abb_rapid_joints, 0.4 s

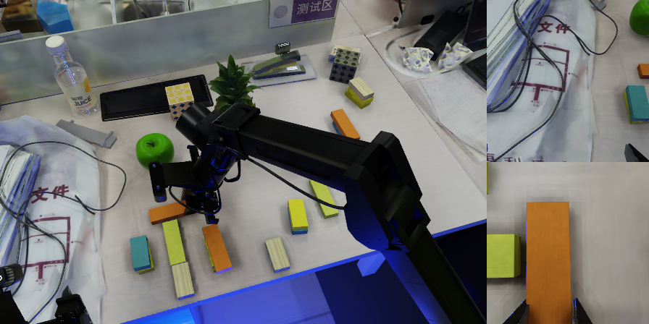R joints 33 139 119 -51 -23 -52, 411 53 17, 0 47 -88, 100 -1 -1, 28. L joints -11 29 32 -36 -10 -6, 234 285 164, 82 1 -57, 1 -100 0, 87. Camera 3 52 720, 56 -15 -82, -27 -96 0
T_ROB_R: MoveAbsJ [33.3,138.9,118.8,-51.3,-22.8,-51.8], vmax, fine, tool0;
T_ROB_R: g_MoveTo 28.3;
T_ROB_L: MoveAbsJ [-10.6,28.7,31.8,-35.7,-9.8,-5.7], vmax, fine, tool0;
T_ROB_L: g_MoveTo 86.9;

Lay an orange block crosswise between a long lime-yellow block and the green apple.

T_ROB_R: MoveAbsJ [33.7,137.8,115.8,-48.8,-24.3,-51.5], vmax, fine, tool0;
T_ROB_R: g_MoveTo 15.2;
T_ROB_L: g_MoveTo 87.6;
